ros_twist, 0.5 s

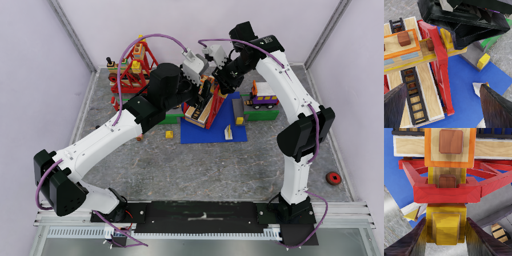R 406 -90 231, 25 49 -83, 89 -46 0, 31. L 344 -12 303, 68 -67 -30, -71 -71 -1, 61. Camera -110 4 850, 49 3 -87, 1 -100 -3

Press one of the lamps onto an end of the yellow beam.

right_twist: {linear: {x: -0.002, y: 0.001, z: -0.001}, angular: {x: 0.00, y: 0.00, z: 0.00}}
right_gripper: {position: 0.018}
left_twist: {linear: {x: 0.000, y: 0.000, z: 0.000}, angular: {x: 0.00, y: 0.00, z: 0.00}}
left_gripper: {position: 0.060}
